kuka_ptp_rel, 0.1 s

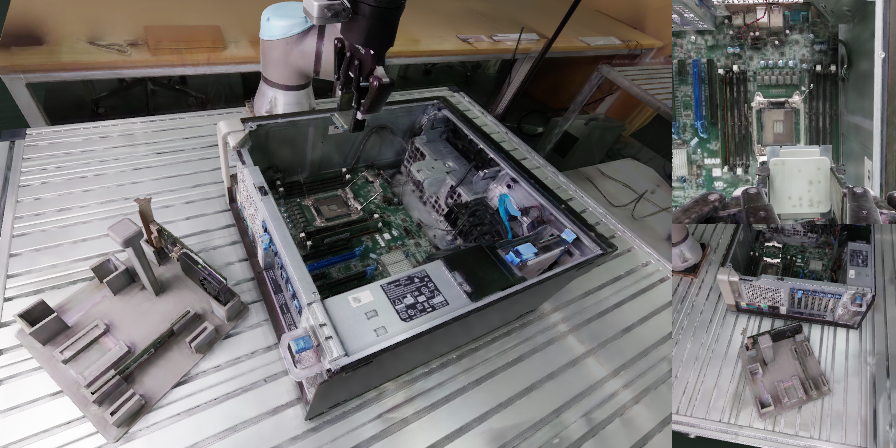R joints 63 -119 130 -102 -90 -116, 317 -11 211, 0 -1 -100, -100 0 0, 43. Camera 721 -273 495, -55 38 -74, 42 90 15

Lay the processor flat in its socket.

PTP_REL {A1 0.00, A2 0.68, A3 0.47, A4 -1.10, A5 0.00, A6 -0.01}
GRIP(27.4)
